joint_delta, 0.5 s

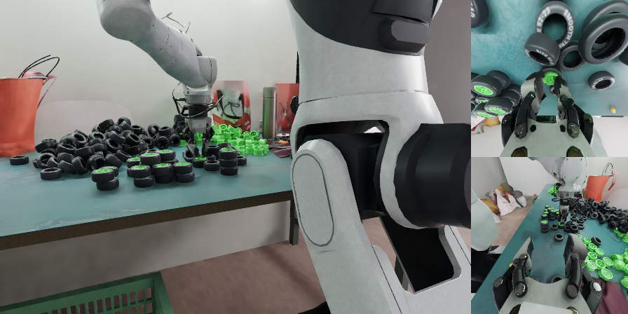R joints -2 -45 -57 -79 -47 -22 -72, 326 -121 181, 0 100 0, 100 0 0, 63. L joints 29 -56 -7 -81 7 44 -62, 399 182 41, 1 0 -100, -1 -100 0, 17. Camera -503 471 248, 89 -40 -23, -41 -91 0

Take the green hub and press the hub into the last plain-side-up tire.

R500500500500500500500501 L510491501515500493509499
